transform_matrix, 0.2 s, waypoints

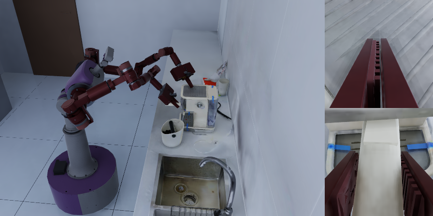R 771 -54 150, 68 -20 -71, -28 -96 1, 25. L 864 -38 294, 43 -65 -62, -84 -55 0, 0. Base. Camera 500 -1734 1286, 8 82 -56, 100 -10 0
right matrix: 0.684 -0.275 0.676 0.771 -0.189 -0.961 -0.200 -0.054 0.705 0.009 -0.709 0.150; gripper: 0.025
left matrix: 0.338 -0.837 0.430 0.864 -0.525 -0.547 -0.652 -0.038 0.781 -0.005 -0.624 0.294; gripper: 0.000
base: 0.000 0.000 0.000

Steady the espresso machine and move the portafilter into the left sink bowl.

right matrix: 0.686 -0.274 0.674 0.770 -0.198 -0.962 -0.190 -0.054 0.700 -0.003 -0.714 0.132; gripper: 0.000
left matrix: 0.340 -0.837 0.429 0.864 -0.526 -0.547 -0.651 -0.038 0.780 -0.005 -0.626 0.291
